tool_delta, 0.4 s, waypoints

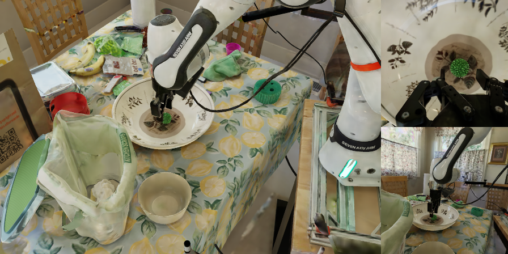R -77 925 953, -2 100 0, -40 -1 -92, 62. Camera 977, 1 72 69, 100 -1 0

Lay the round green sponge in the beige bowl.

R626388440501505491526
